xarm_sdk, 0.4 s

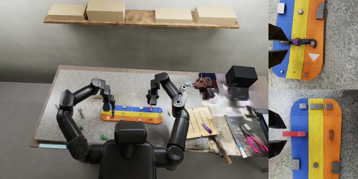R 507 -158 77, -7 0 -100, 2 100 0, 26. L 455 190 71, -3 -4 -100, -6 100 -4, 20. Camera -151 -37 1344, 53 2 -85, 5 -100 0
right.set_servo_cartesian([506.9, -157.6, 76.6, -180.0, -4.1, 178.9])
right.set_gripper_position(215)
left.set_servo_cartesian([454.7, 189.9, 71.0, -177.9, -1.7, -176.8])
left.set_gripper_position(162)

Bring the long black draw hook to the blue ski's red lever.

right.set_gripper_position(223)
left.set_servo_cartesian([447.8, 264.0, 83.9, -171.9, -11.5, -148.9])
left.set_gripper_position(170)
